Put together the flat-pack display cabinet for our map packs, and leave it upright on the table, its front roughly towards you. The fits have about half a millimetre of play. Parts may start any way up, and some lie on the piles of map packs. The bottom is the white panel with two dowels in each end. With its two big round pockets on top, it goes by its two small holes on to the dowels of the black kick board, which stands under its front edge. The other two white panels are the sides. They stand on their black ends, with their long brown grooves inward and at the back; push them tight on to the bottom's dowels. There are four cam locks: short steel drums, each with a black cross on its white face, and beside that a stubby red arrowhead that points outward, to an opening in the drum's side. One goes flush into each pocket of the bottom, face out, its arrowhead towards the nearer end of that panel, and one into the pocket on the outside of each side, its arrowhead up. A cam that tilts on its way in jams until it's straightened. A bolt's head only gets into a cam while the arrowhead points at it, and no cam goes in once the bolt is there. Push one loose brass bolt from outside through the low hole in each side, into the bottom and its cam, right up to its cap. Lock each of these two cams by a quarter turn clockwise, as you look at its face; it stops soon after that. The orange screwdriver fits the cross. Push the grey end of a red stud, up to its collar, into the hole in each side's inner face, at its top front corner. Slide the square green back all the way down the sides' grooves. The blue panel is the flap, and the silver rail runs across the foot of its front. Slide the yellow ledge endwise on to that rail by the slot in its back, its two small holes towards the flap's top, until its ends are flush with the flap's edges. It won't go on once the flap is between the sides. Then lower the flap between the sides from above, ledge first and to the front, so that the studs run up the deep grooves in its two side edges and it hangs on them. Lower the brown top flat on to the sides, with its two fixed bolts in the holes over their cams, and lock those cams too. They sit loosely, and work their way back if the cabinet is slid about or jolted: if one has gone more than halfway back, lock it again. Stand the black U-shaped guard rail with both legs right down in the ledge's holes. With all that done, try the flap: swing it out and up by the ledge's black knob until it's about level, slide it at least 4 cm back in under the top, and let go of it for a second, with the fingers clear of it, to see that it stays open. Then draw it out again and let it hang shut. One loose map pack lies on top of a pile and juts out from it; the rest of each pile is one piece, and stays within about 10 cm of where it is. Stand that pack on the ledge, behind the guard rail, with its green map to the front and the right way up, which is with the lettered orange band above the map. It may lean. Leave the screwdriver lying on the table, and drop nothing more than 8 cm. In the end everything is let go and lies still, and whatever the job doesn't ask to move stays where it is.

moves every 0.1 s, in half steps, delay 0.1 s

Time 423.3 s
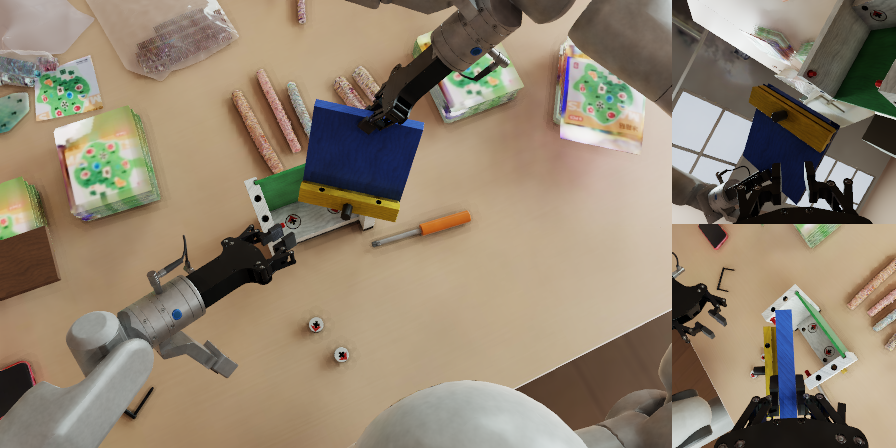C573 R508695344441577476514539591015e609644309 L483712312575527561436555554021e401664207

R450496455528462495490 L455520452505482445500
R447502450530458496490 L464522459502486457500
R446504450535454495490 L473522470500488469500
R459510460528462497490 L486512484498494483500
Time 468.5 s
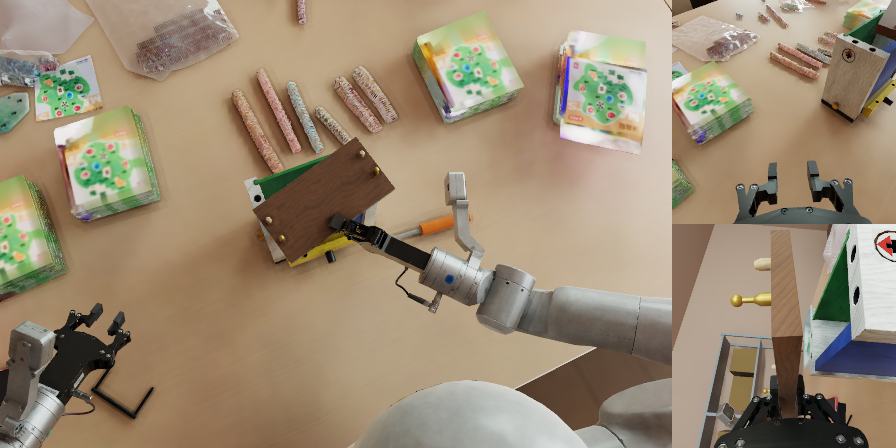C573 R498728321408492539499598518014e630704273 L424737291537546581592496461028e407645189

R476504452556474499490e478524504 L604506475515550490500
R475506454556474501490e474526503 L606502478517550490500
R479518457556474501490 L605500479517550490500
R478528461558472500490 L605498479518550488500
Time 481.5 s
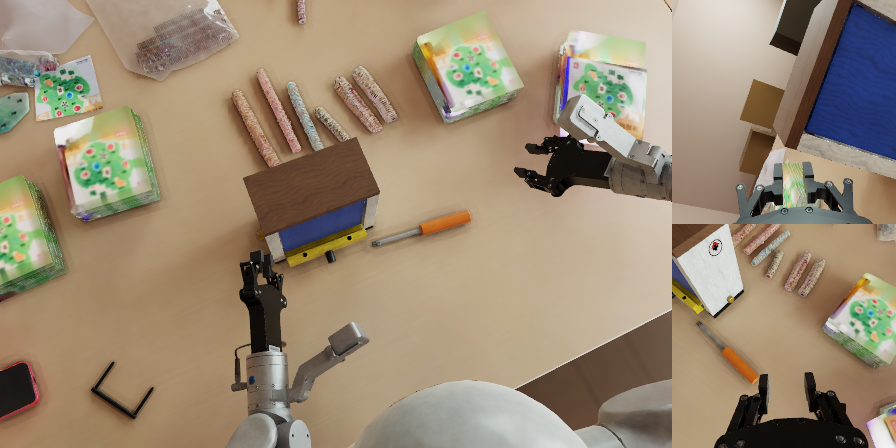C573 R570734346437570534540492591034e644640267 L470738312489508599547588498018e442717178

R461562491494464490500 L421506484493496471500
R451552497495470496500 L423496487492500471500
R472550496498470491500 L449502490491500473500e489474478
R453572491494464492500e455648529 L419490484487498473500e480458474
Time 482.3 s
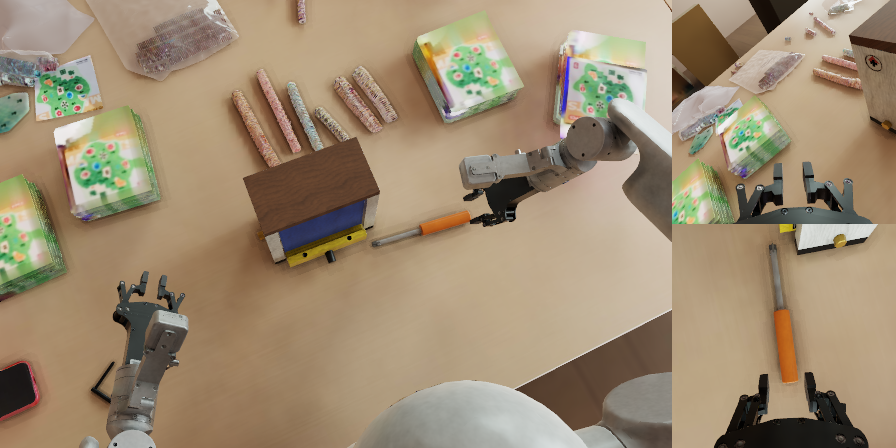C573 R557768339451586488475499597034e634692281 L431738304498537593592538487018e432698165

R485504502 L360492459468484452500
Re506480510 L389490467477486463500e485494510
Re507476510 L414488474485488473500e489500511
R507500504 L458492488494494486500
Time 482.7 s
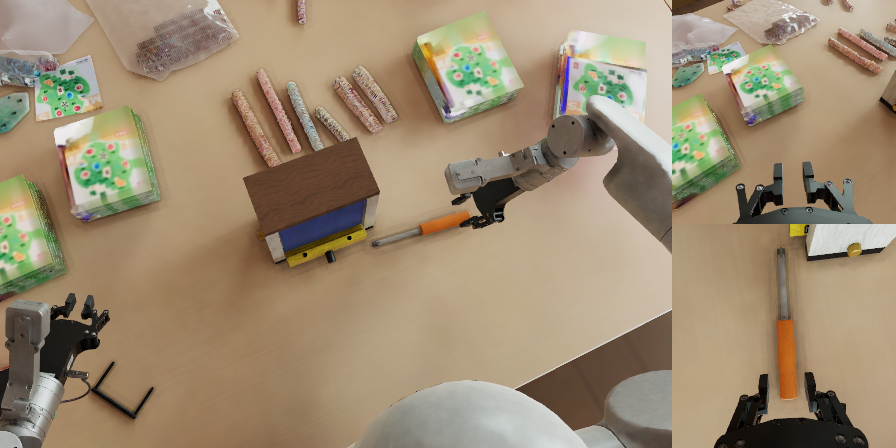C573 R554770338452586485471500596034e631694284 L408737296506555584600503491018e428693166

R503498503 L482494499
R501504496
hold
hold
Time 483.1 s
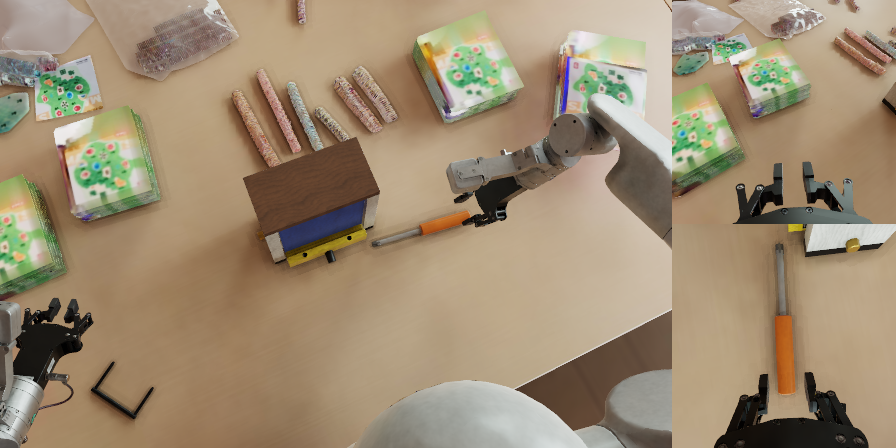C573 R554770339452587485471500596034e631693285 L404737295506556583600500493018e427693166

hold
hold
hold
hold
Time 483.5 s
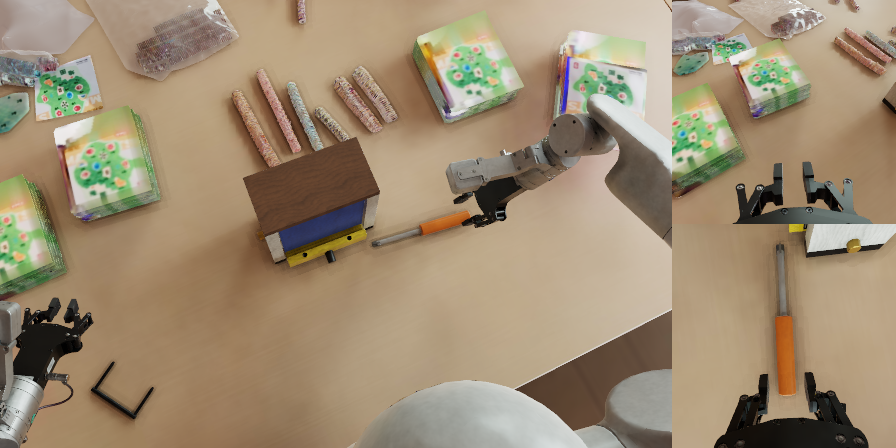C573 R554770339452587485471500596034e631693285 L404737295506556583600500493018e427693166

R492516498
R482532497
R475542493
R474546491
R476540489
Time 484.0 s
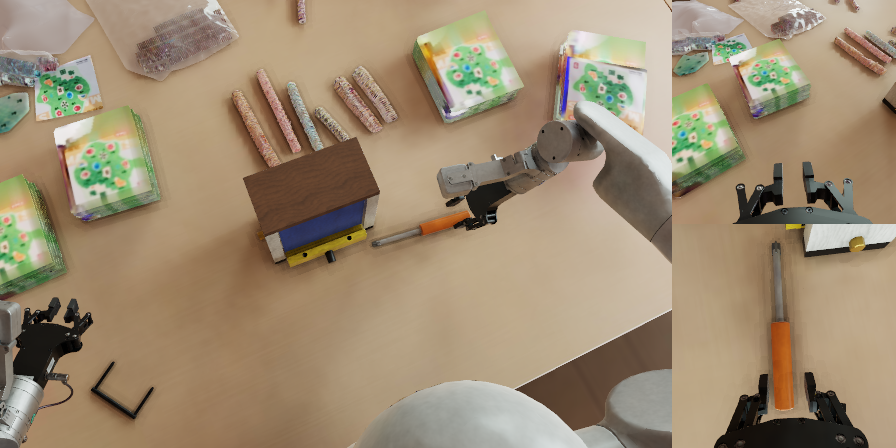C573 R551776339452587486471499596034e629695286 L404737295506556583600500493018e427693166

R478534488e487508509
R488520492500500500466e493500509
R496504499500498500466
R499498502500500500479
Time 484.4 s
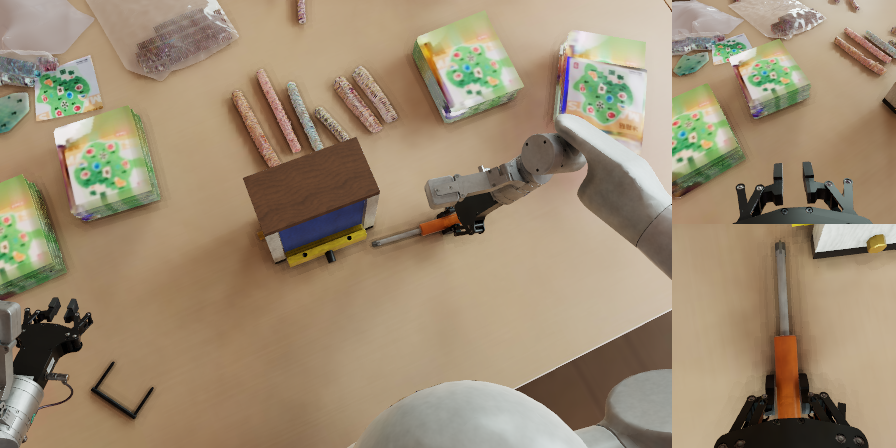C573 R548782337452587486471500596021e626697287 L404737295506556583600500493018e427693166

R500500500500500500481
R498500499500500500481
R499500498500500500481
hold
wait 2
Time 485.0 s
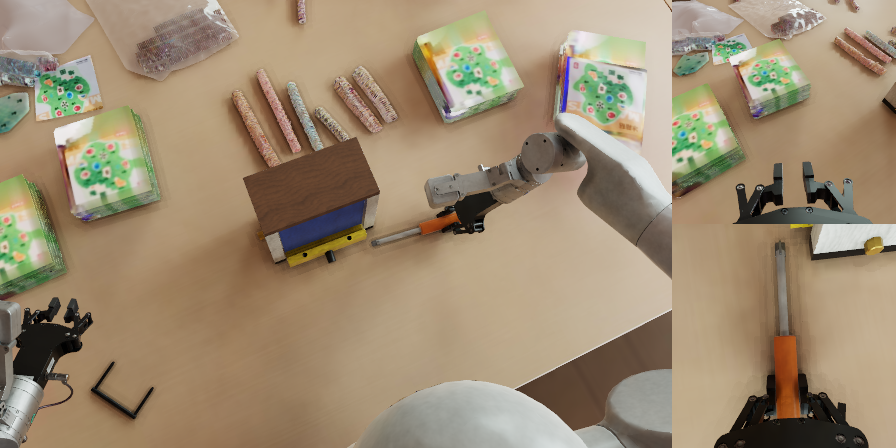C573 R548781337452587486471499596020e627697287 L404737295506556583600500493018e427693166

hold
R500482500
R500462500
R504432499506500500490
R509412498515502500490
R524400490537506500490
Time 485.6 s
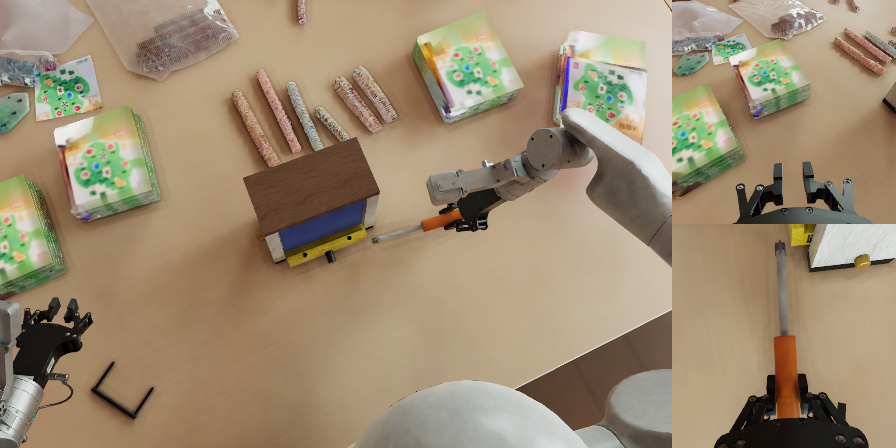C573 R548772337452587489471497596020e631691285 L404737295506556583600500493018e427693166

R536398481557510497490
R540414482561506496490
R535430493561502498490
R525442507560500502490
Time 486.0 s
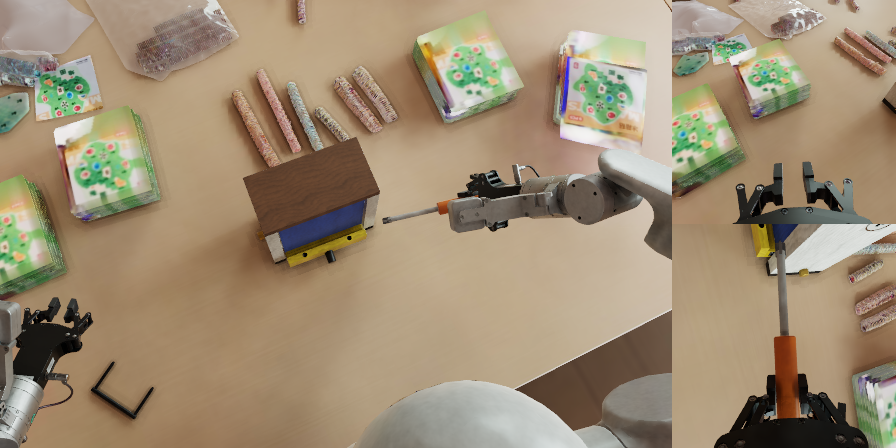C573 R552751338451582529478456587020e645670274 L404737295506556583600500493018e427693166

R519450516559496504490
R506462524558492508490
R496468528557490512490
R487482534553486517490
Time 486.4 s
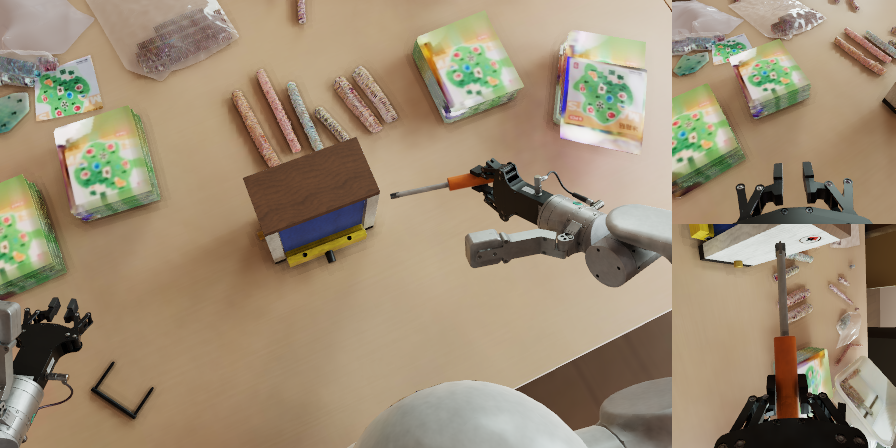C573 R554738344445557561480420556020e647656269 L404737295506556583600500493018e427693166

R481492540552482521490
R472520557547480525490
R464542571544478527490
R465548567533484524490
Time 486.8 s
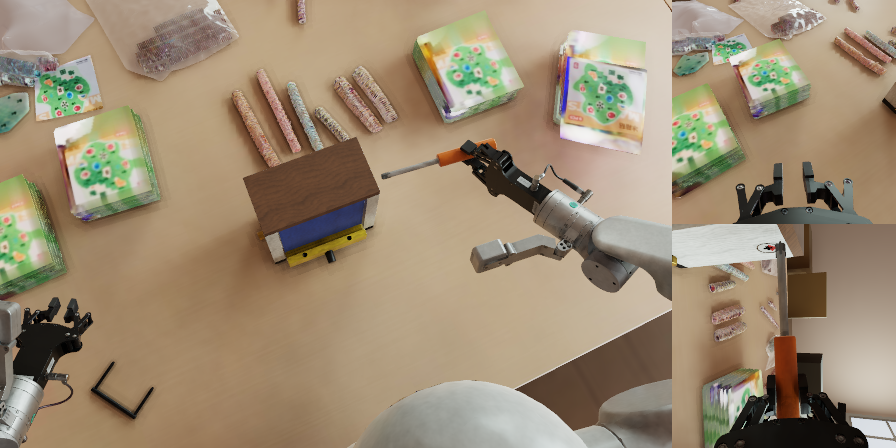C573 R549737354428520567489402517020e645672271 L404737295506556583600500493018e427693166

R469544560524488519490e443634509
R480520536513492512490e464578502
R496508515
hold
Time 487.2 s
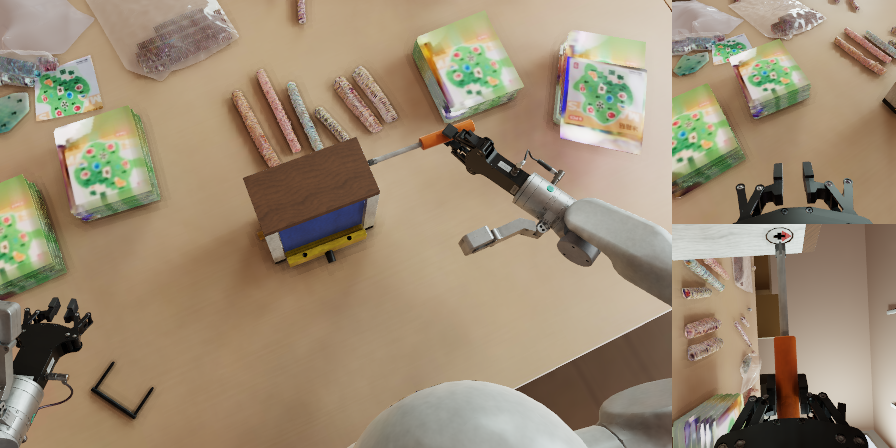C573 R544744364422503562499400503020e637694273 L404737295506556583600500493018e427693166

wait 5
R498500499
R497498497502500501490
R495498496
R494502498
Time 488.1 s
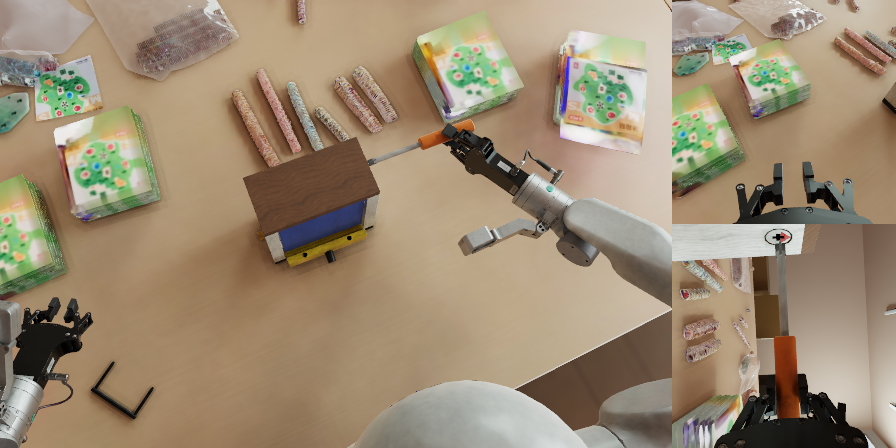C573 R543744364422502562499400502020e637694273 L404737295506556583600500493018e427693166

R495502496
R495502496
R495502496
R495504496
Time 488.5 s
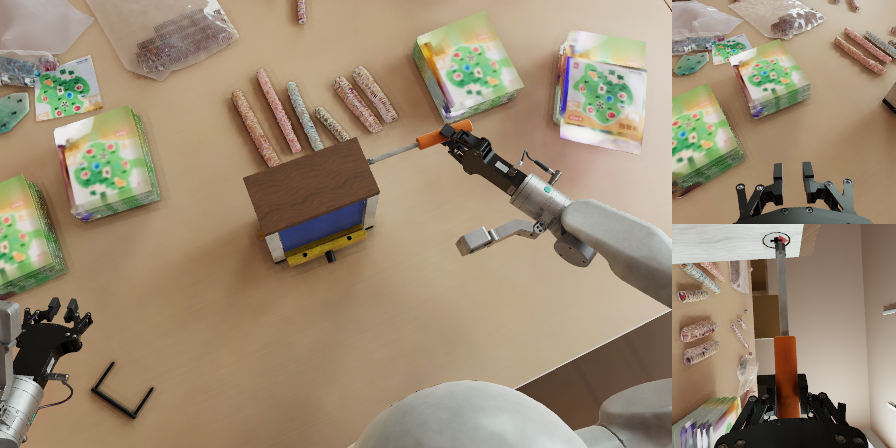C573 R542743363422501562500400501020e637695273 L404737295506556583600500493018e427693166

R493504496
R493504496
R495504496
R497504497
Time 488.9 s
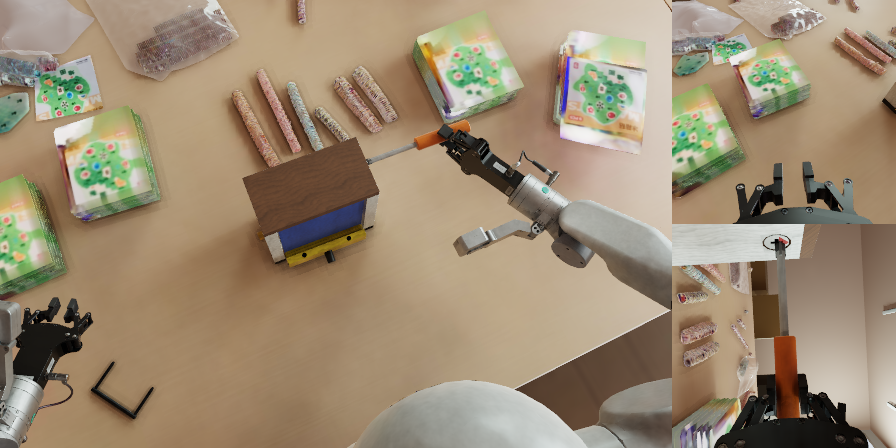C573 R542744363422501562500400501020e637695273 L404737295506556583600500493018e427693166

R497504497
R497504495
R499502498
hold
hold
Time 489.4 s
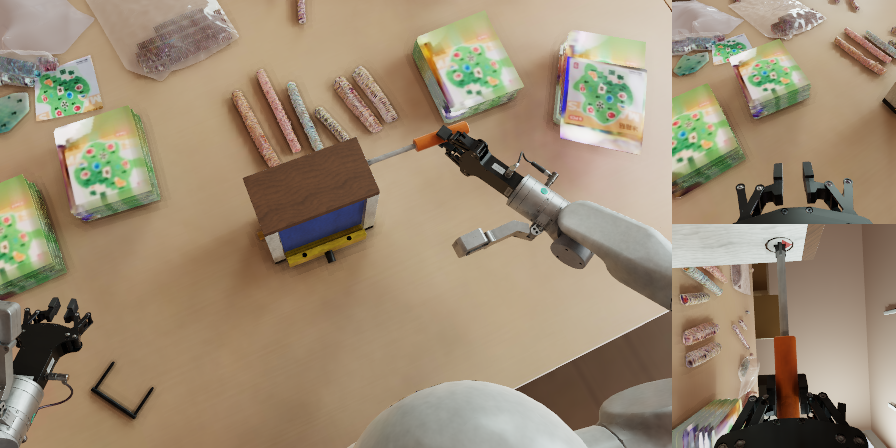C573 R541744363422502562499400501020e637695273 L404737295506556583600500493018e427693166

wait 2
R498500499491498495490
R496500501482496491490
R499496502472498488490
R501496502463500484490
R502496501462500481490
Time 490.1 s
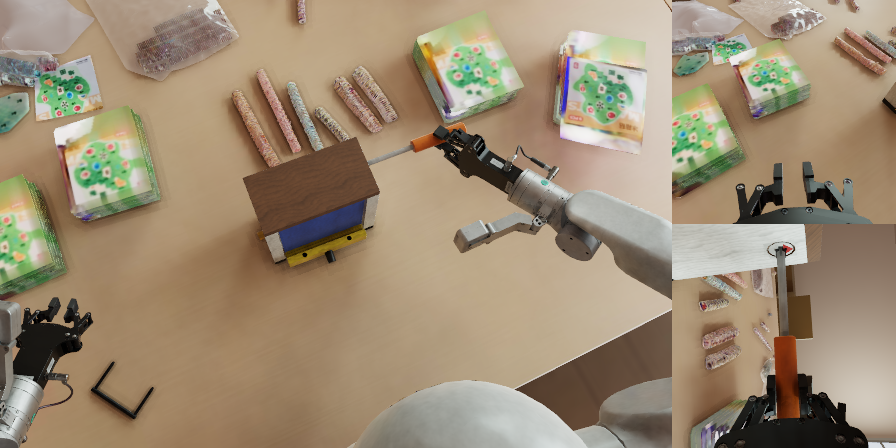C573 R540745363422518560493402520020e639690274 L404737295506556583600500493018e427693166

R502494501461500483490
R501494502461500483490
R503494505464498482490
R501492504463498484490
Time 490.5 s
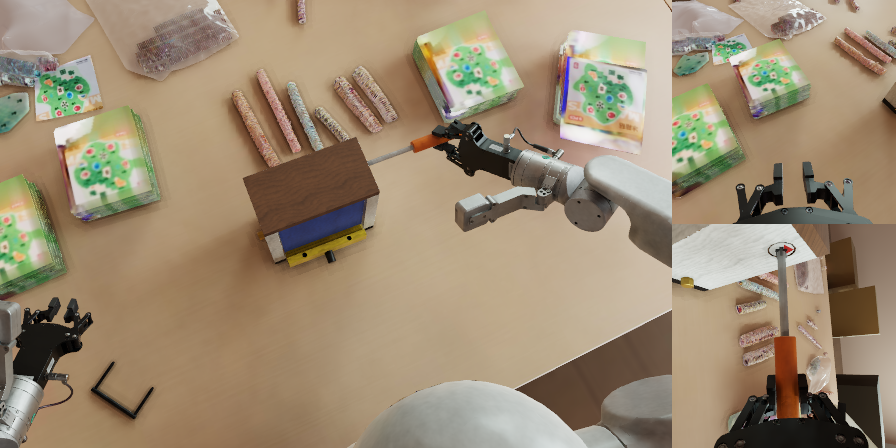C573 R540745362426545550481415548020e641683276 L404737295506556583600500493018e427693166

R501494504461500483490
R500494506461500483490
R498494506461500483490
R498494506461500483490e460532539
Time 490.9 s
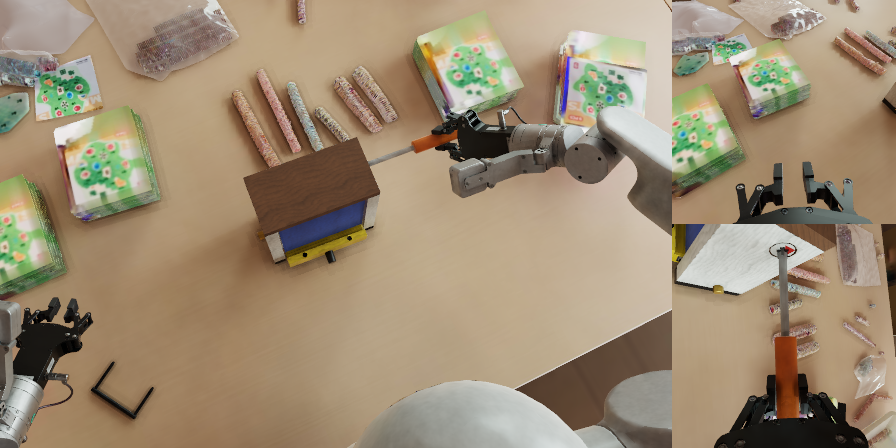C573 R541745362433567532470436571020e637684282 L404737295506556583600500493018e427693166

R498494506461502485490e452534545
R495496505461502485490
R495496505461500485490
R492494506461500485490
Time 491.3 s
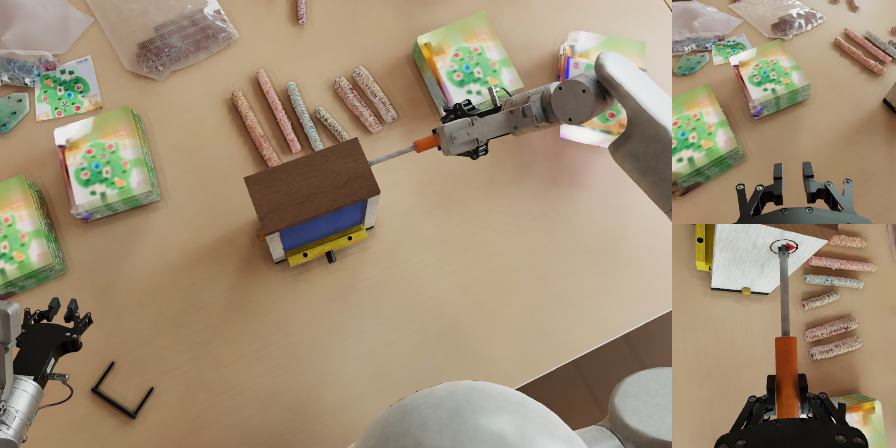C573 R542745362443581509464465587020e628689291 L404737295506556583600500493018e427693166

R492494506459500484490
R492494506459500484490e444428576
R494490507461500483490
R504486514471500484490e440380568
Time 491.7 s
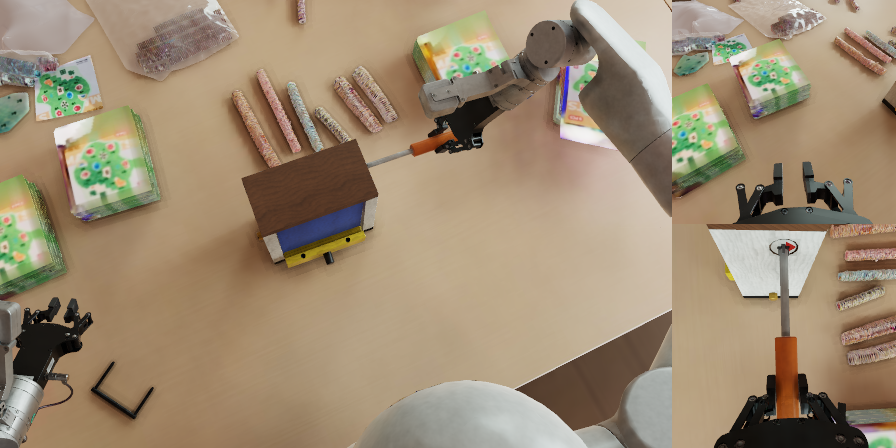C573 R541747360451586482462498593020e616683304 L404737295506556583600500493018e427693166

R503480518479500486490e431392555
R505482520498500493490
R505484520513500499490
R506494508508502502490
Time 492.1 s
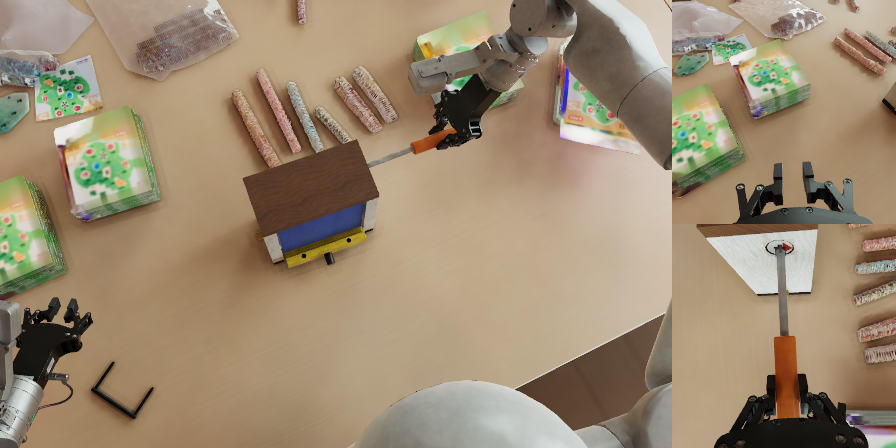C573 R541745361457586472462511592020e607666313 L404737295506556583600500493018e427693166

R512496508
R522496512e502482501
R529498516e500482500
R521496514
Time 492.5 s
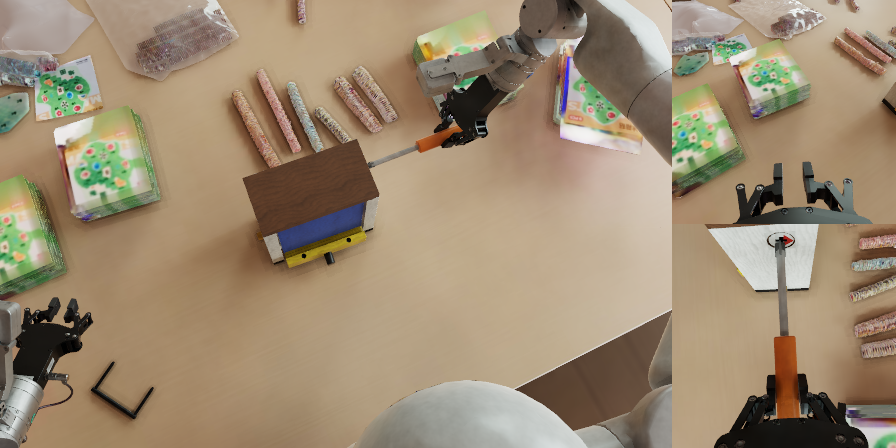C573 R544745362456586474462509592020e609665312 L404737295506556583600500493018e427693166

R505496505
hold
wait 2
R500470500502504509490
R499442502503510518490
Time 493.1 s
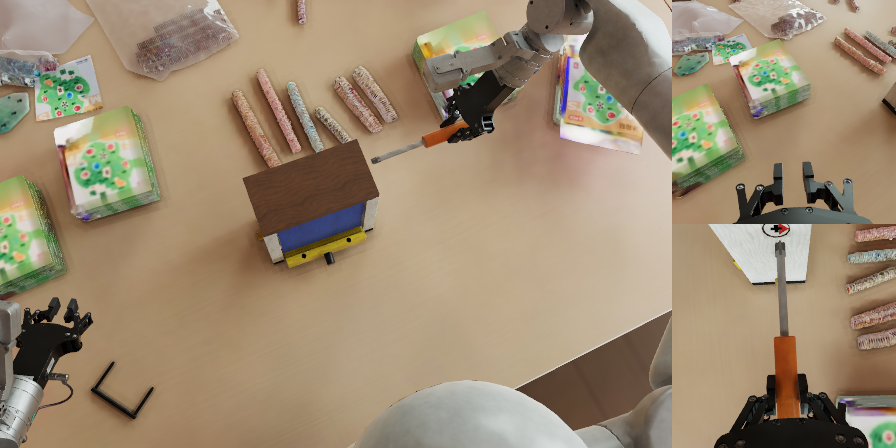C573 R545744363456586475463508592020e610663311 L404737295506556583600500493018e427693166

R497420503506516524490
R492410498505520526490
R475424478504524524490
R457442461502526521490
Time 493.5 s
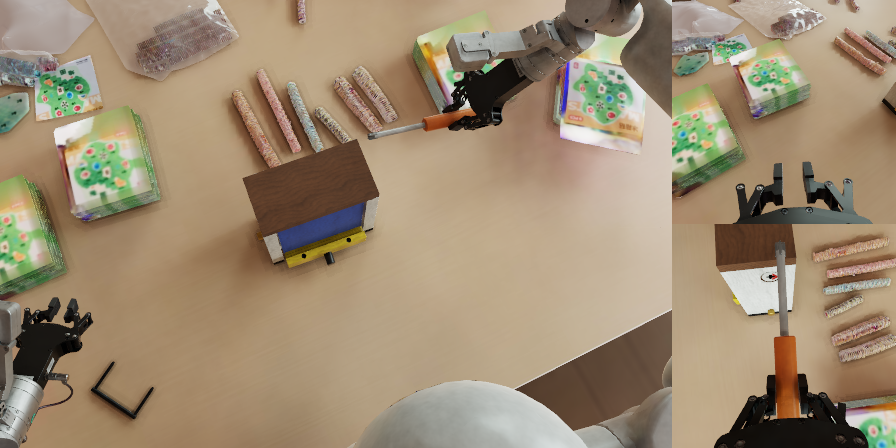C573 R543729362439578483474500596020e621661305 L404737295506556583600500493018e427693166

R432464431501530519490
R413478416500534516490
R410492405496530513490
R414500408494528513490
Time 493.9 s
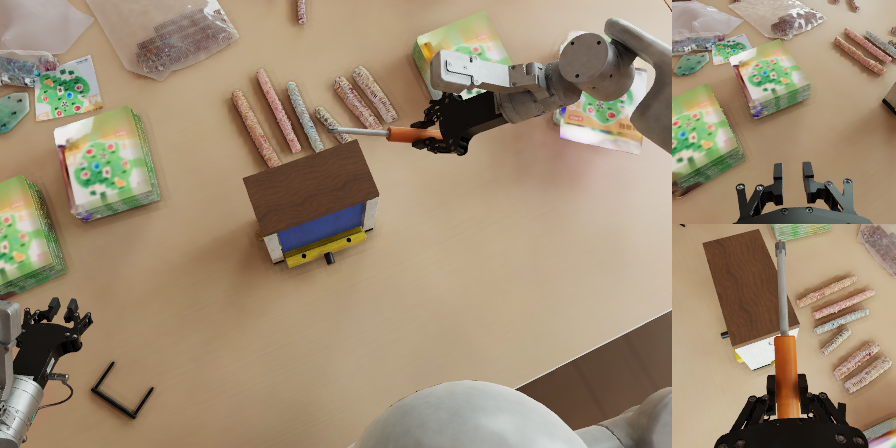C573 R527721350427569501498497600020e632661295 L404737295506556583600500493018e427693166

R413504409495528511490
R413504409495528511490
R410504405495526511490e483542516
R408504404493526510490e464556532
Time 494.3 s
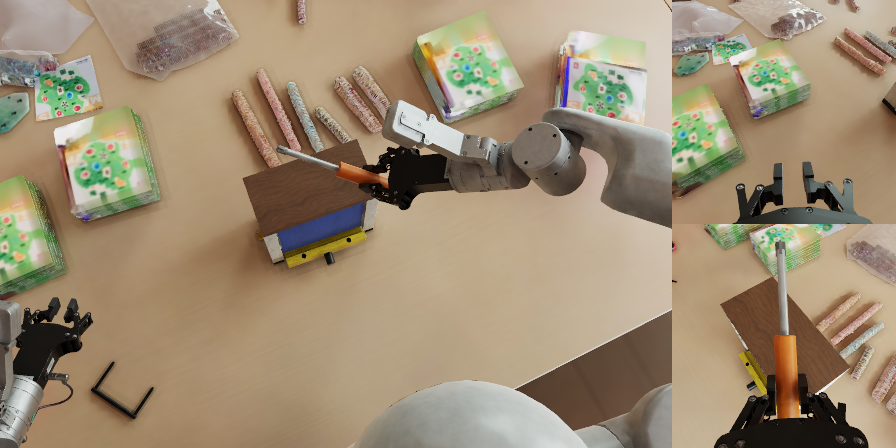C573 R508720334423562517522500597020e632665294 L404737295506556583600500493018e427693166

R408510398490526512490
R406510399493526510490
R412518407492524506490
R418526413493522504490
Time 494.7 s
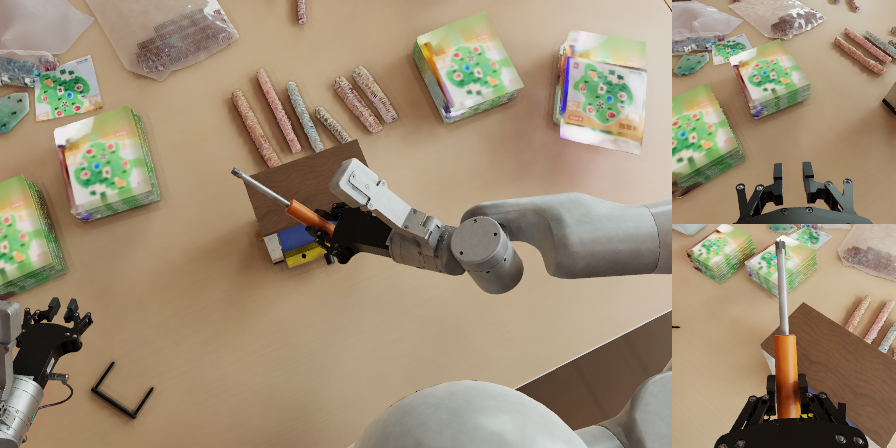C573 R491722317425557534545506589020e620677303 L404737295506556583600500493018e427693166

R434546425490522499490e382600521
R443562434487522494490e385602501
R461584454485524487490
R470598465484522483490
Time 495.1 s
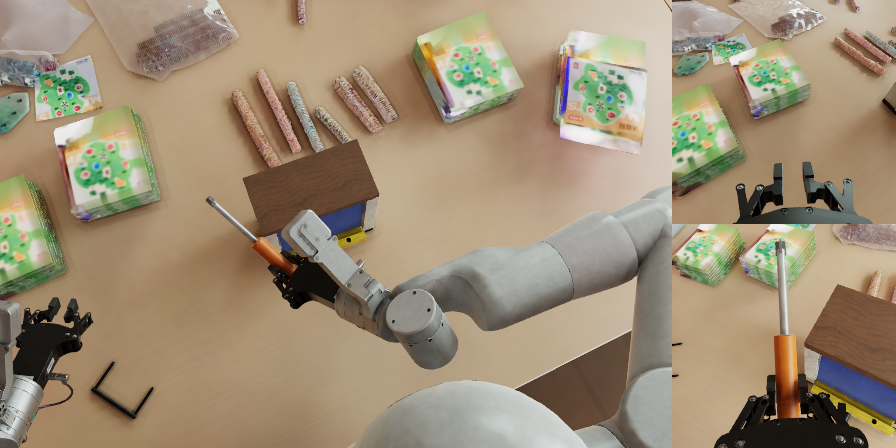C573 R479732306434561544561509578020e597694308 L404737295506556583600500493018e427693166

R487614480484522477490
R496622486483522472490
R498626493481524472490e440556461
R498626493483524472490e428522484
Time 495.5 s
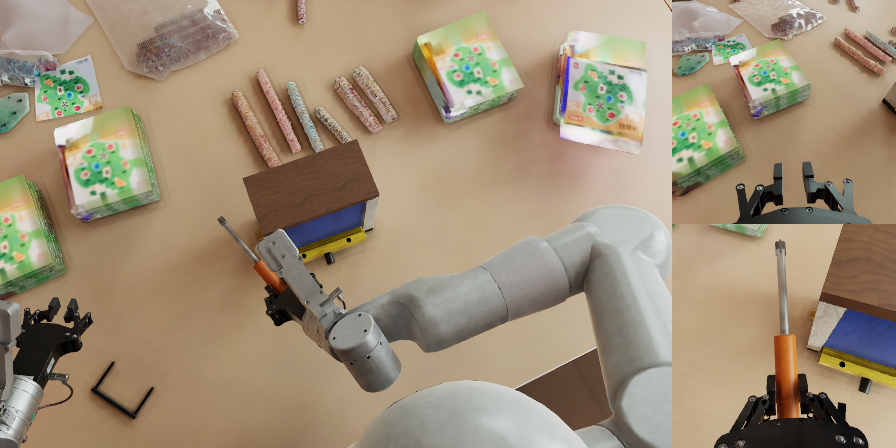C573 R477755304455576546575505565020e582705304 L404737295506556583600500493018e427693166

R500604492486520477490
R496570505494514484490
R497534503496508491490
R499512496
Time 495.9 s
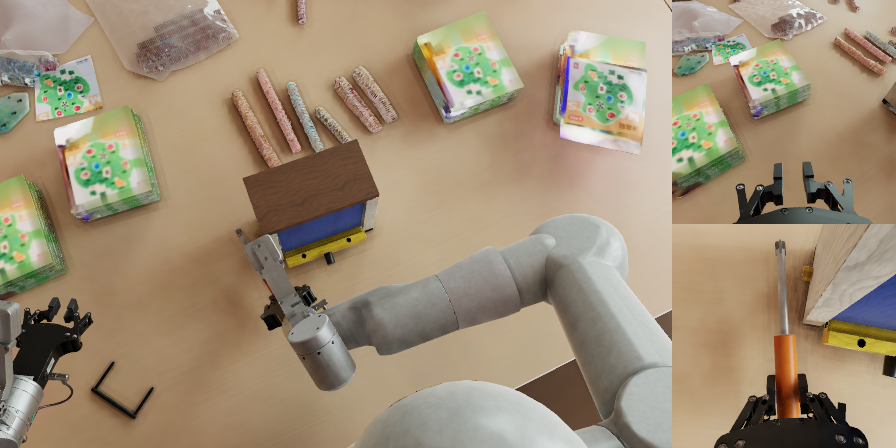C573 R477775303472586543584500555020e571707301 L404737295506556583600500493018e427693166

R497496503
R501498504
hold
hold
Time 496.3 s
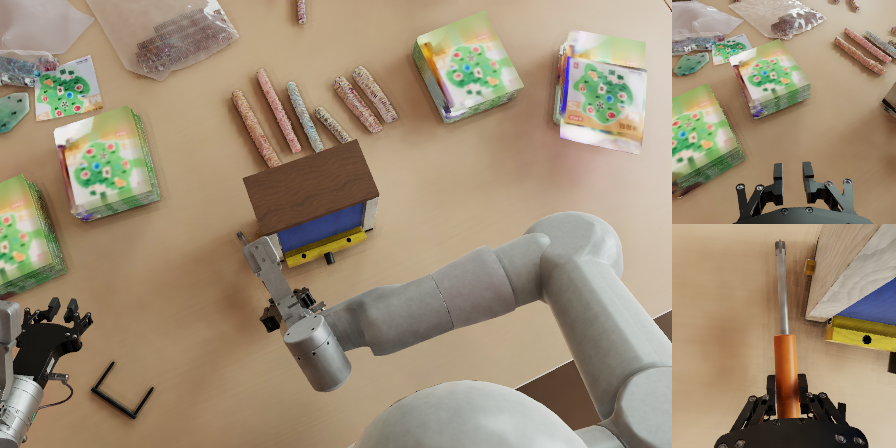C573 R477775302473586543584499554020e569707302 L404737295506556583600500493018e427693166

hold
R500518500
R502536499499500502490
R501534496
R503524497
R501512498e496492505
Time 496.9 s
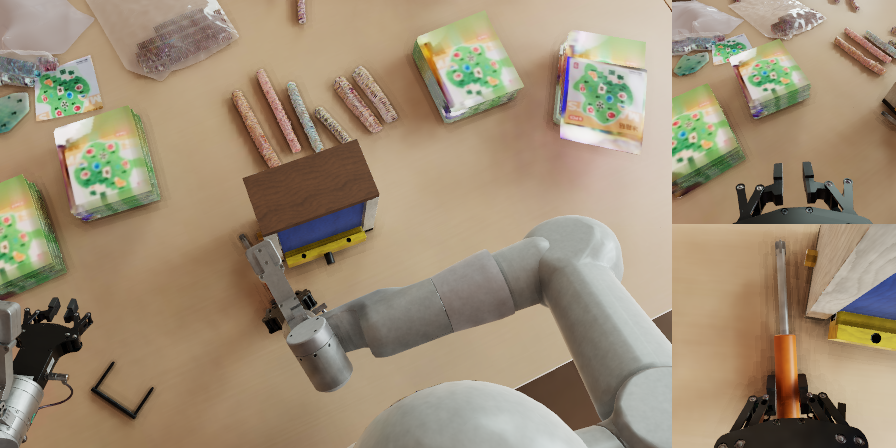C573 R477780303473586543584500554020e570708301 L404737295506556583600500493018e427693166

R499504498e496490507
hold
hold
hold
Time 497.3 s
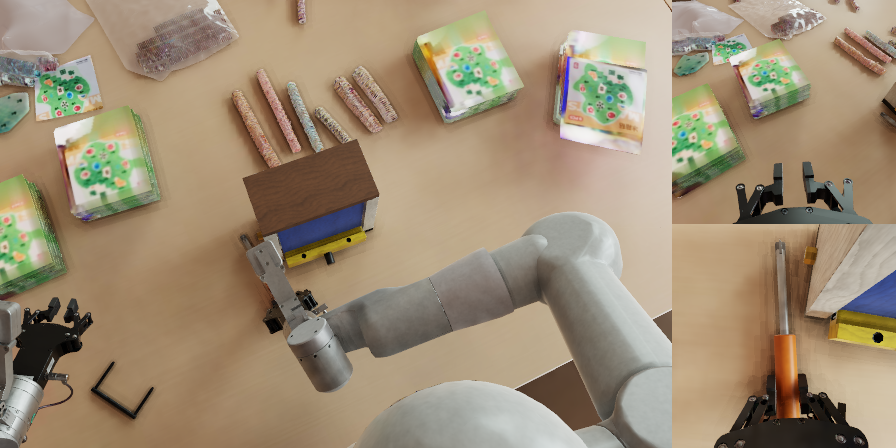C573 R477781303473586543584500554020e569707301 L404737295506556583600500493018e427693166

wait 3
R501502498500498500514
R501502498500498500510
R502500501500500500508
hold
hold
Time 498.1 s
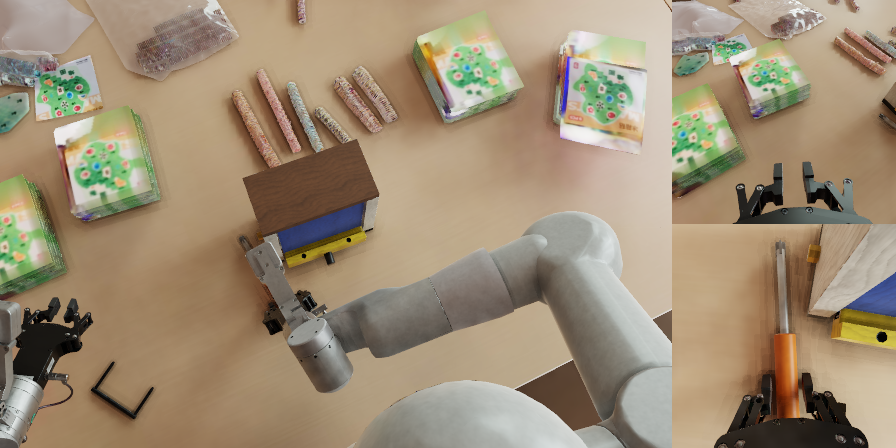C573 R477781302472586543584500555029e569707302 L404737295506556583600500493018e427693166

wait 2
R504484493
R510470486
R511464482
R511462484
R505476491e481452532
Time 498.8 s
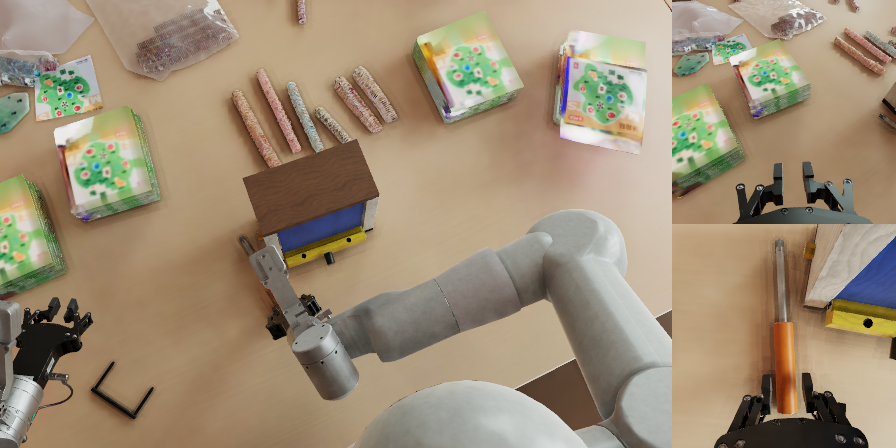C573 R480776299473587542584500554029e570706303 L404737295506556583600500493018e427693166

R497484510
R499496504
hold
hold
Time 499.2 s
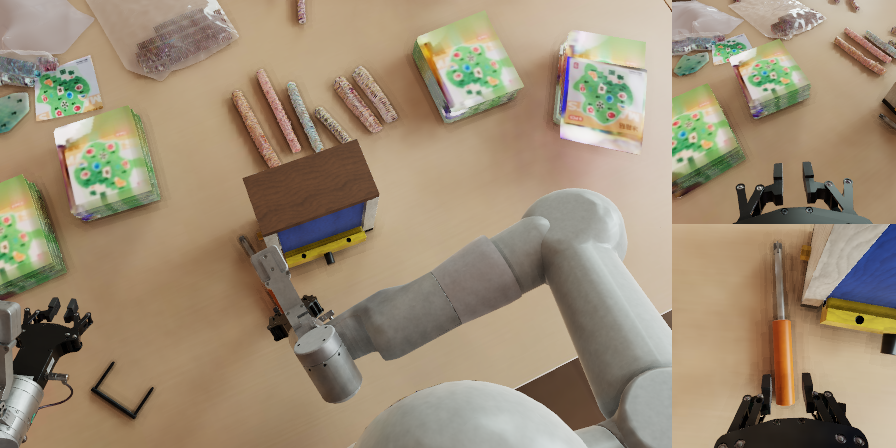C573 R480774299473586543584500554029e569700306 L404737295506556583600500493018e427693167

hold
R523492513488506507500 L514482518497500495516
R549482524477512516500 L527462539497502489516
R587470553474520528500 L551436562496506484510
R610464562469522535500 L565426572491506481500
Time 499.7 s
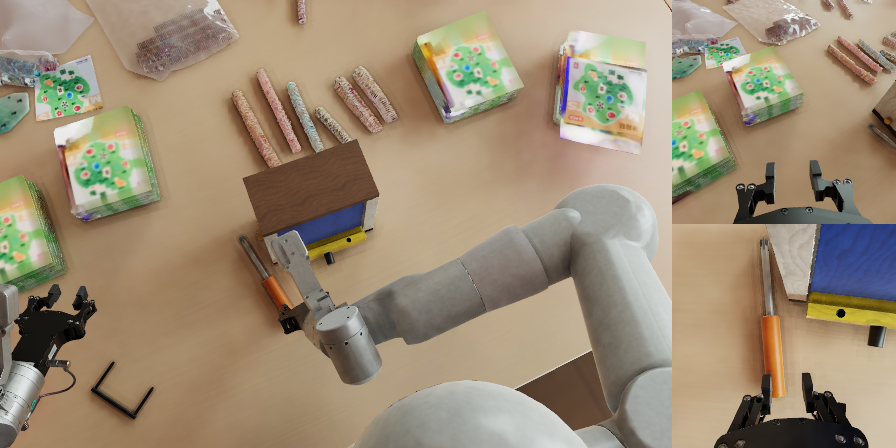C573 R485771301466588533585514550029e582698307 L408732300510557581599493492033e423693171

R627464573479522540500 L587432553486508484500
R633464574488522542500 L600444530483510487500
R637468569497520541500 L617468505481512486500
R634468570505520541500 L624484489478512488500
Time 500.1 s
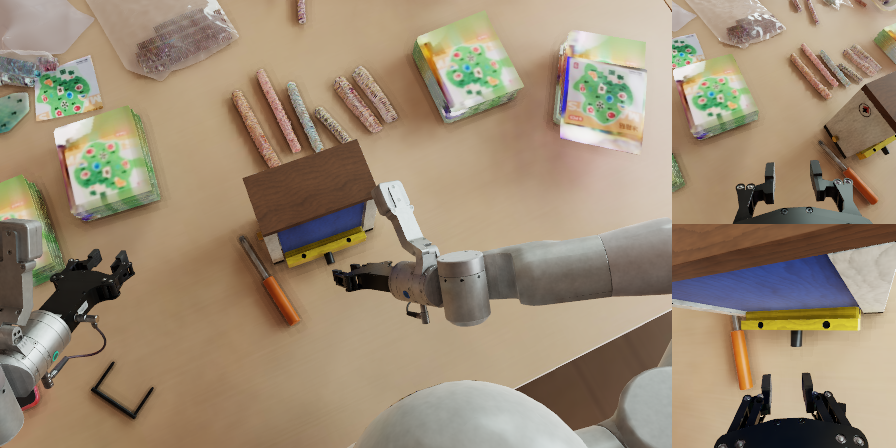C573 R507762313441576527580549536029e621686298 L427720308522565573597479490033e415692183

R634470564512518539500e610426389 L622512472477508485500e485490525
R634474562519516534500e579432404 L616530464479504486500e477462508
R633480558527512524500 L583580471473484486500
R631480557534510512500 L561608490471468484500
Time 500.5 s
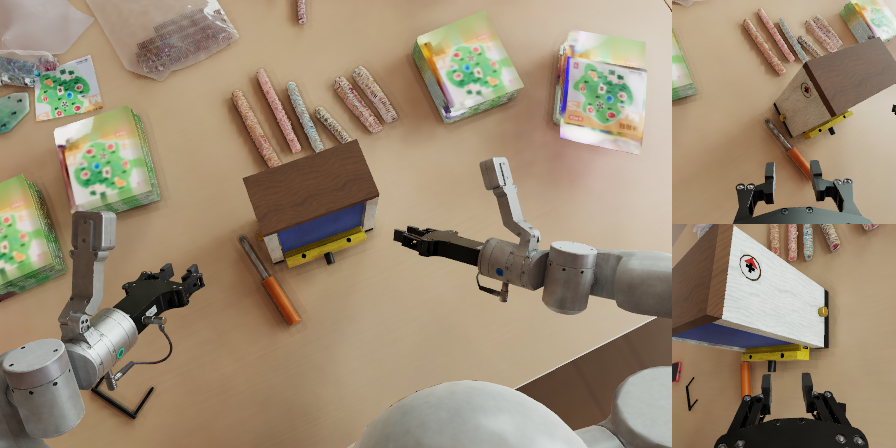C573 R530752326424550541564568536029e642672279 L450725303530573561594466494033e412692189

R626474556539506494500 L553616502472460488500e519562543
R624472555541502478500 L552614508472456494500e540590559
R621466558541498466500 L528608495481478509500
R620466560539498455500 L505604483492500521500
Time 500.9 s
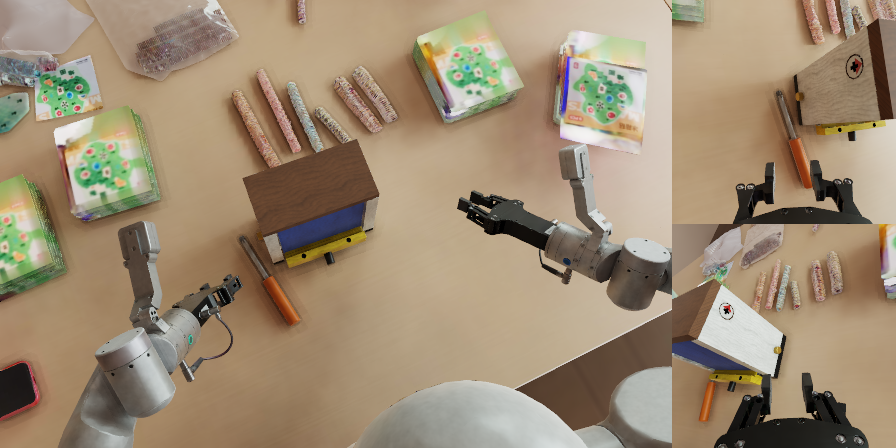C573 R554746338427541555568551553029e647660269 L458748304516583553590465527033e416702196

R623460565535496449500 L496606463499510535500
R625458564528496445500 L511610447501516542500
R605462556521498454500e497446472 L563582466510508532500
R578470542512498466500e496458486 L607556490519496522500
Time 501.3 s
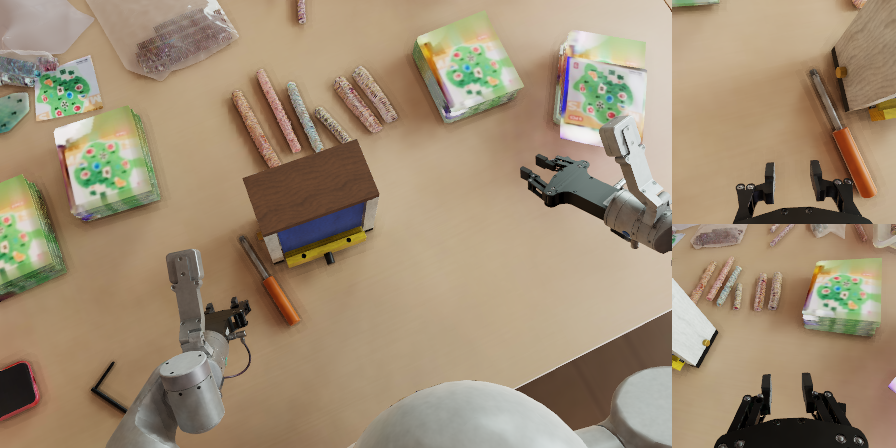C573 R578738350441551562576511564029e649650259 L457768299494583556597492522033e423709194

R542498512501498480500 L618526500519474514500e634604502
R515500504 L606510500516454511500e676604503
L585502499512456503500
L565502497506464500500
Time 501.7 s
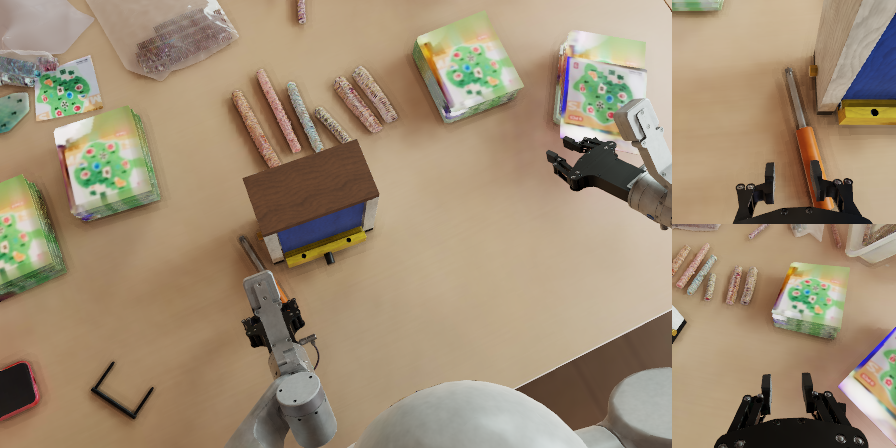C573 R585736353446555564576500564029e648645258 L475772300469572562590501544033e447726194

L530502498502482501500e578518497
L519504497e537504487
L502504494
hold
